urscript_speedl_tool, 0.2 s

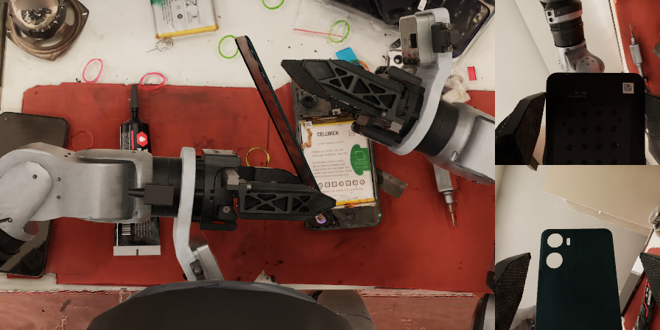R 46 546 186, -91 -24 35, -13 94 32, 82. L 51 579 84, 99 16 -2, -15 93 33, 74. Camera 695, 0 98 19, 100 0 0

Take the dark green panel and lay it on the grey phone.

speedl(in_tool([-0.037, -0.008, 0.037, 0.02, 0.06, 0.01]), a=5) # right
rq_move(0) # right
speedl(in_tool([0.000, 0.000, 0.000, 0.00, 0.00, 0.00]), a=5) # left
rq_move(154) # left
